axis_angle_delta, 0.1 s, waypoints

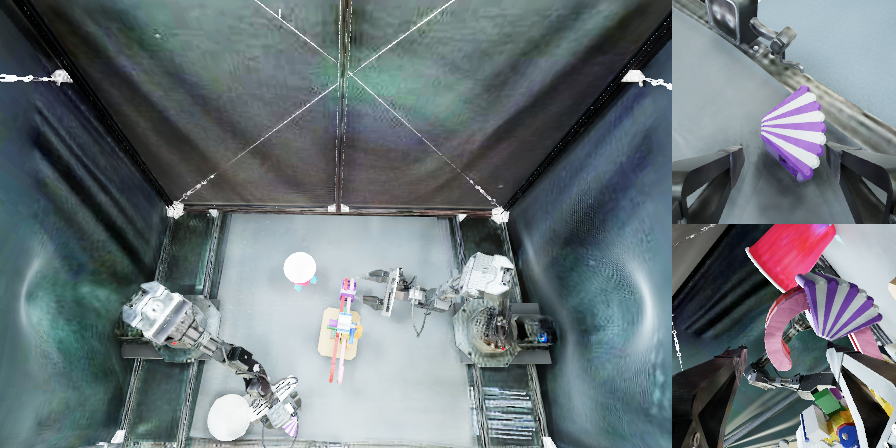R 114 -65 117, 19 98 -4, -68 10 -72, 60. L -246 130 26, -53 -43 -73, -63 78 0, 60. Camera -219 16 1240, 44 -1 -90, 1 -100 1

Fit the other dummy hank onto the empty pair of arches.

right position: 0.0 0.1 0.0; rotation: 0.20 -0.13 -0.97 0.9; gripper: 6.1
left position: -1.0 -0.8 -0.2; rotation: -0.78 0.62 -0.07 1.0; gripper: 6.1
